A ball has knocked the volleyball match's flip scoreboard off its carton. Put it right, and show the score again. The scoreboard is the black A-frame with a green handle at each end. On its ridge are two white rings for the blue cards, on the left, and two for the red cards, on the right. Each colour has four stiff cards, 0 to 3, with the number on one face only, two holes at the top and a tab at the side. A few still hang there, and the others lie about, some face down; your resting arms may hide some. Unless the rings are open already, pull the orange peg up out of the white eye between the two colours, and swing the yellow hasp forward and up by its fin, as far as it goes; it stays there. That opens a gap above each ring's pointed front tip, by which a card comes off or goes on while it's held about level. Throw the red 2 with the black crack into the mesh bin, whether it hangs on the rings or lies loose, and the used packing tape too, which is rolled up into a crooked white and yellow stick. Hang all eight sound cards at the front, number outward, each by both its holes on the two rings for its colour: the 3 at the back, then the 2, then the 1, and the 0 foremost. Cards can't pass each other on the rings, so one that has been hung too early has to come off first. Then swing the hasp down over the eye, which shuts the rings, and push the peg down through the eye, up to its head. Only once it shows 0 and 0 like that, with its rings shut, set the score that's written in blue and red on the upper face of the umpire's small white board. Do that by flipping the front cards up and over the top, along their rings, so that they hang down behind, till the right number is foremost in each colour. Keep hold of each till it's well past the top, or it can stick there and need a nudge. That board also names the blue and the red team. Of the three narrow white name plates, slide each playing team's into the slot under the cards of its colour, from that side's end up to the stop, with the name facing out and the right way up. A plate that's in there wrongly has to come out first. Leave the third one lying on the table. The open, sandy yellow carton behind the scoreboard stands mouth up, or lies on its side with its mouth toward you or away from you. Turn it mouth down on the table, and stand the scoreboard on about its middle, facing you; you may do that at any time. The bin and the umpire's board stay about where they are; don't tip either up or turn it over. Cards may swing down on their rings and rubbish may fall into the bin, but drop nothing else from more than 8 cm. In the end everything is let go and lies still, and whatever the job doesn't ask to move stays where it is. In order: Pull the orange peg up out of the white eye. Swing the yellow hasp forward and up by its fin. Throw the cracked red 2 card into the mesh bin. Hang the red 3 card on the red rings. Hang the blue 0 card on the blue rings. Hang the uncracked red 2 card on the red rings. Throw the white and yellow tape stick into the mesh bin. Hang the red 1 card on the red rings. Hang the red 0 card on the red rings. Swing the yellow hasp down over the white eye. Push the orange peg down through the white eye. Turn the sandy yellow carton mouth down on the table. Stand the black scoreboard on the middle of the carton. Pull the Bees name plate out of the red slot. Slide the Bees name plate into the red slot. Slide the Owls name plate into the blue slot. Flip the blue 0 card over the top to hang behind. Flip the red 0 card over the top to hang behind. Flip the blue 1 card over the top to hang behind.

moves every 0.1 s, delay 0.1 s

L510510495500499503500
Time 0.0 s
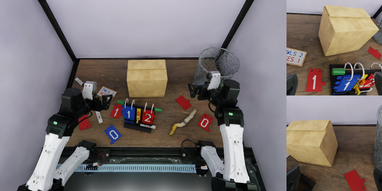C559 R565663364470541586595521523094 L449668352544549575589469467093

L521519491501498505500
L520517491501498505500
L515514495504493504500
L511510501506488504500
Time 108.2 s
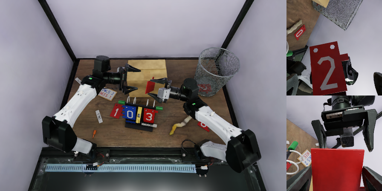C559 R505665360405502532519424562064 L493665370595528514518415549092

R489481493515493505490 L506502501501503498500
R490480494515493505490 L506502501501503498500
R490480494515493505490 L505502501501503499500
R488482495515493505490 L504501500501503499500
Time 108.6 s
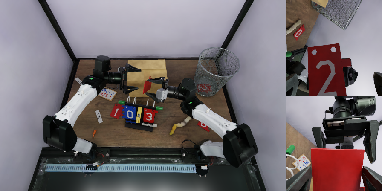C559 R501664360403496526518419556064 L494666371595527513518414549092

R488482495515493505490 L502500499
R491482494513495504490 L501498498
R494482494511496504490 L500498499
R496482493509497503490
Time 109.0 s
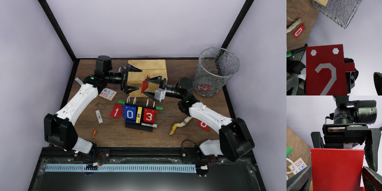C559 R499664361403494522517417552064 L494666370596526511518414549092

R497484494508498503490
R497486495507498502490
R497487495507498502490
R498489496506498502490
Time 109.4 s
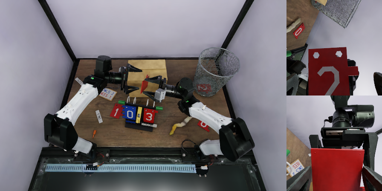C559 R498661360402491520518415549064 L495666370596526511518414548092

R499492497504499501490
R500497499
hold
hold
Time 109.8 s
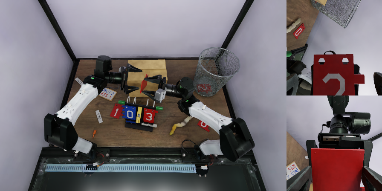C559 R498659359402489518518413546064 L495666370596526511518414547092

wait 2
L503501499
L507501498500501500500
L511503498
L513503498501501499500
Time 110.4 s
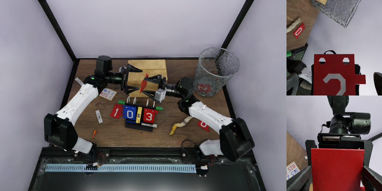C559 R498659359402489518518413546064 L496666369596526509519414547092

L511504501
L507506504
L504506505
L502506506
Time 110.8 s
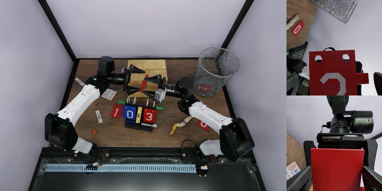C559 R498660359402490518517413546064 L498665368597524508518412544092

L504507505498498501500
L505508505498498501500
L508508505498498501500
L509508505498498501500
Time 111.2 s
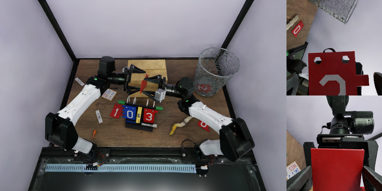C559 R498660359402490518517413546064 L499666368597525507519412544092

L508507505498497501500
L507506506498497501500
L507506506499497501500
L505505506499497501500
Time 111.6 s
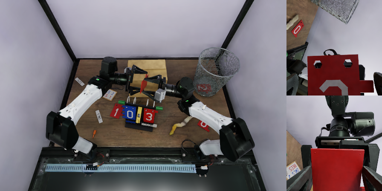C559 R498660359402490518517413546064 L501667368597525507519413545092

L504505506499497500500
L502504506499497500500
L502504505498497500500
L502505505498497501500
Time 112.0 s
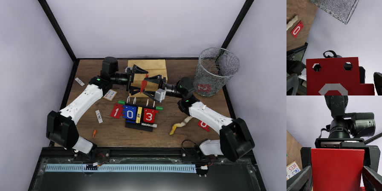C559 R498659359402490518517413546064 L502666369597525508519412544092

L502505504498498501500
L501505504
L501504503
L500502502
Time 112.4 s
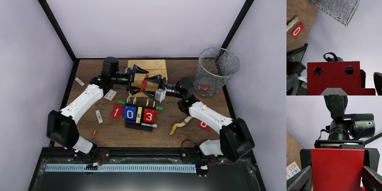C559 R498659359402490518517413546064 L502668370596525509519413546092

hold
hold
hold
L500500499500500500460
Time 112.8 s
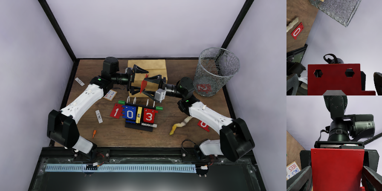C559 R498659359402490518517413546064 L502668370596526509519413546092

L500500499500500500460
R500497501 L499502497499501500460
L500499498500501500460
L500499498500501500460
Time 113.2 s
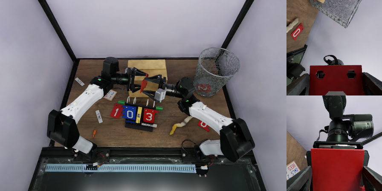C559 R498659359402490519518413546064 L502668370596526510518413546064

L500499498500501500460
L500499498
L500499498
L500499498
L500499498
L500499498
L500499498
L500499498
L500499498
L500499498
L500499498
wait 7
R500501500500500500516
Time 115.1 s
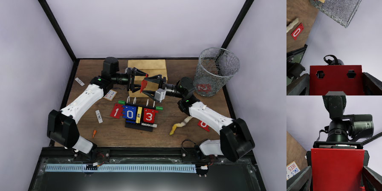C559 R498659359402490519518413546064 L502668370596526510518413547064

R500501500500500500516
R500501500500500500515
R501503502 L500497503
R502504503 L500496505502498499490
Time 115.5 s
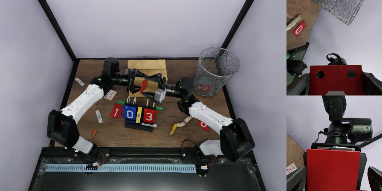C559 R498658358402489517518413545078 L502669368596527507520414547064

R502504503 L500496506502497499490
R501504502 L500496505502497499490
R501504502 L500496505502498499490
R500504501 L499497505
R500504501 L499498504
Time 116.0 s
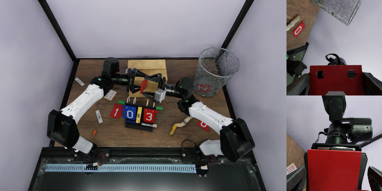C559 R498658358402489517518413545078 L503668369596526508520413546064

R500504501 L499499503
R500504501 L499499502
R500503501
R500503501
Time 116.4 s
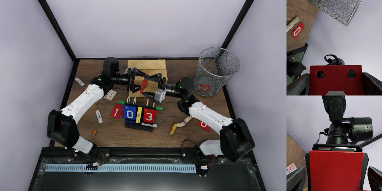C559 R498658358402489517518413545078 L503668370596526509519413546064

R500503501
R500502501
hold
hold
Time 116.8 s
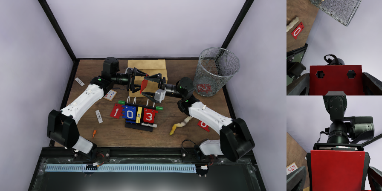C559 R498659358402489517517413546078 L503668370596526509519413546064

hold
hold
R513502498 L495499499
R525503496 L489498498500500501490
R539504493499504498500 L488499492503500505490
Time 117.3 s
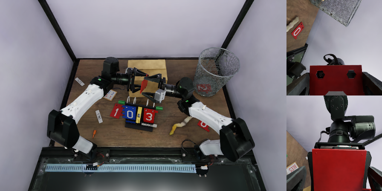C559 R500662359402491519517414548078 L502668370596526509519413546063

R546497488499505497500 L486500487505501508490
R535493486500504498500 L489500487505502508490
R531502487497507494500 L494505484508502513490
R528518490492510490500 L499512481509502518490
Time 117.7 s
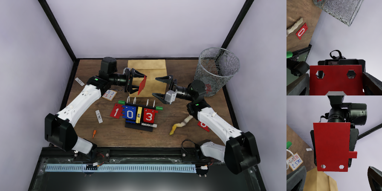C559 R512659356404492526519414547078 L499667367595531510524412542063

R531534493489515485500 L501518477511503523490
R532540495489517483500 L503518472512504525490
R523537498491513485500 L500516479510503520490
R523544501489513484496 L497518480509503521490
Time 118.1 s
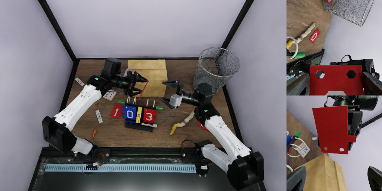C559 R521665353408506538516416552078 L501669360588547511541414531063

R524548501489514482495 L496519481510503523490
R521538500492511485500 L497515484508503519490
R523537497493510482491 L498515482509503520490
R525539496493510480492 L496517482510503522490
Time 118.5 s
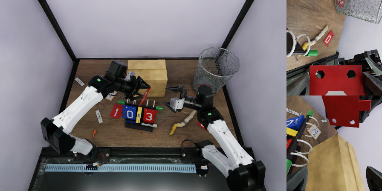C559 R526676354414521546512420559073 L501672356580558513554419524063

R521531497495508483495 L496514485509502519490
R522529496495507482492 L497513483510503520490
R524529496495506480492 L494515484511503523490
R528533496493506476494 L495515480512504526490
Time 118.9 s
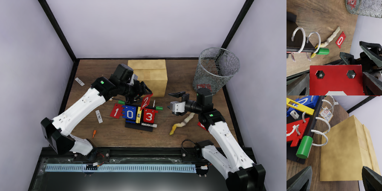C559 R532689352424542550503426567059 L502675350569571518569429514063

R530533496493505474500 L497516477513505528490
R530532496493503473500 L495521480513504530490
R531533495492502473500 L493527483513503531490
R530532495491500473500 L491530485513502532490
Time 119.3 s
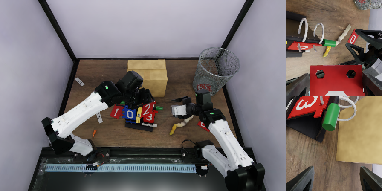C559 R540701350440565547490436576058 L504675341555580523583444499063

R530531496491498473500 L490529486514502532490
R530529496491496474500 L490528489515502532490
R530528497491495474500 L491528491516502531490
R529527497490493475500 L491531497516502531490
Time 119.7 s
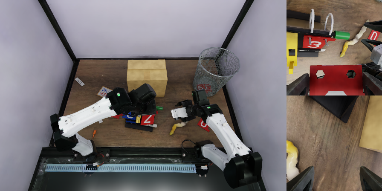C559 R547712348456582537476450583058 L505680335538587531592463490063

R528526497490492475500 L491533501517502531490
R528525498489490477500 L493534514516502528490
R526522498489489478500 L494532522515502524490
R520513500493490484500 L493524522512502519490
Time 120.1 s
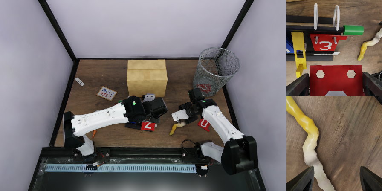C559 R556725346477596518461474588058 L506690334518589542598489482063

R517509501494491487500 L495520523509502514490
R515507501495491489500 L496518523506501511490
R514507501494492490500 L496518524505501510490
R513507501495492491500 L495519523504500510490
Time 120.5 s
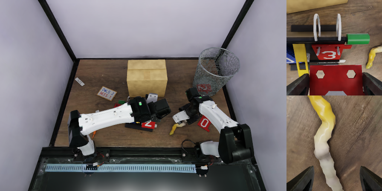C559 R560730345488599509452486587058 L506692339514587547598495480063

R509501502497494493500 L495517517503500509490
R508499503498494495500 L494515512502500508490
R507499503498495495500 L493513509502500508490
R506500502497494495500 L493513507502500508490
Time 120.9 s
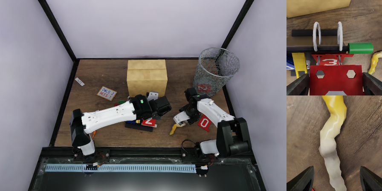C559 R562733345494600505449492586058 L507693342514587548598496480063

R507501502496494495500 L492513507502500508490
R507501502496494495500 L492513507502500508490
R505499502497495497500 L492512506501500508490
R504497502499496498500 L494509504501500506490
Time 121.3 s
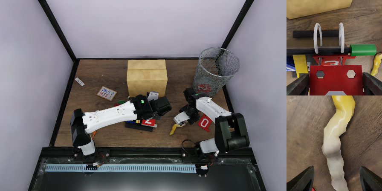C559 R564735345497600501447498585058 L507694343511587549598499480063

R502494502500496499500 L496504502501500504490
R502494502500497499500 L496501499
R501494502 L497500499
R501494502 L498500498
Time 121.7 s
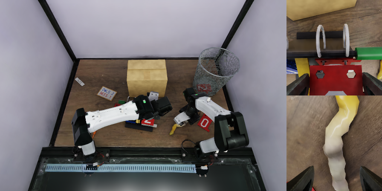C559 R564735345498600500446499584058 L506696344508586550598503480063

R501495502 L498500498
R501496501 L499499498
L499499498
L500499498
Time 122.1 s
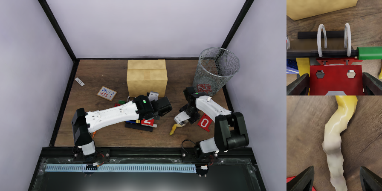C559 R564734345499600500444499583058 L505696344507586550598504480063

L500499498
L501499499
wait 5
L501502500499500498490
L500504500
L501506500499499497490
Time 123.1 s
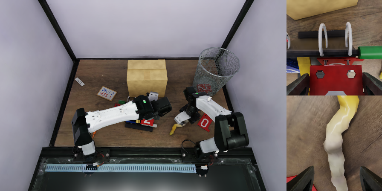C559 R564734345499600500444499583058 L505697344506587550598505480063

L502506500499500496490
L504502500499500495490
L505499500499500495490
L504498500499500495490
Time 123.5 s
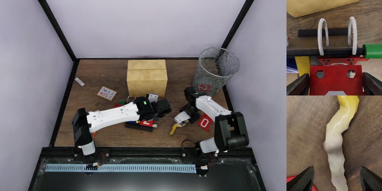C559 R564734345499600500444499583058 L504700343505587549598506480063

L504499500499500495490
L504502500499500495490
L504503501499500495490
L503504501499500495490
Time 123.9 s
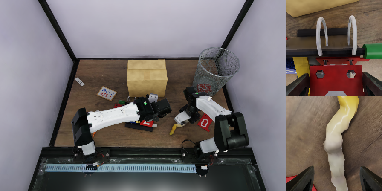C559 R564734345499600500444499583058 L504701344505587549598505480063

L503504501499500495490
L503501501499500495490
L502498500499500496490
L502497499499500496490
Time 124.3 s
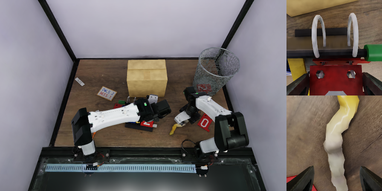C559 R564734345499600500444499583058 L505703344506587549598505480063

L502497499499500496490
L502497499499500496490
L502497499499500496490
L502497499499500497490
L502497500
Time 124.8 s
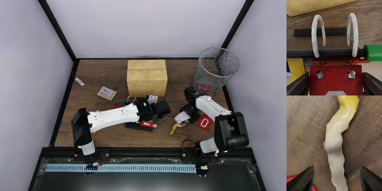C559 R564734345499600500444499583058 L505702344508587549598503480063

L501498501
hold
hold
hold
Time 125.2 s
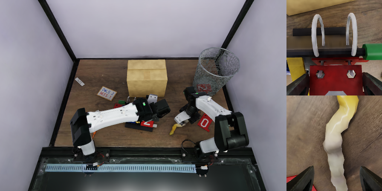C559 R564734345499600500444499583058 L505702344508587548598502480063

hold
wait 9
L501499500500500499514
L501499500500500499514
L501499500500500499514
